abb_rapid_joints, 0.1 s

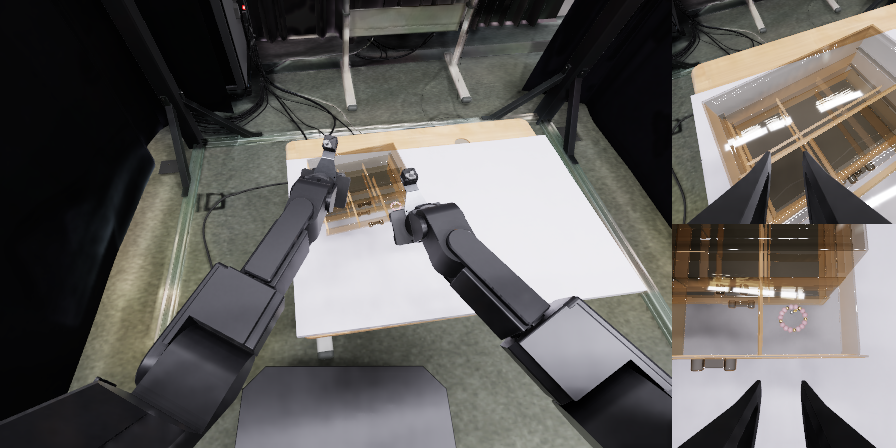R joints -14 17 37 -87 -22 -21 58, 548 -124 121, 49 12 -86, 24 -97 0, 30. L joints 21 2 -26 66 8 9 -36, 654 32 139, 73 -20 -65, -26 -96 0, 25. Torso joints 80. Base. Camera 218 24 689, 50 0 -86, 0 -100 0
T_ROB_R: MoveAbsJ [-13.8,16.9,37.4,-87.1,-22.1,-20.6,57.8], vmax, fine, tool0;
T_ROB_R: g_MoveTo 30.0;
T_ROB_L: MoveAbsJ [20.5,1.7,-26.2,66.1,8.4,9.4,-36.1], vmax, fine, tool0;
T_ROB_L: g_MoveTo 24.6;
Set_torso [80.0];
Set_base [0.0,0.0,0.0];

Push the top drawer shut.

T_ROB_R: g_MoveTo 31.1;
T_ROB_L: MoveAbsJ [20.5,1.8,-26.3,65.6,8.3,9.4,-36.3], vmax, fine, tool0;
T_ROB_L: g_MoveTo 25.1;
Set_base [-0.1,0.0,0.0];
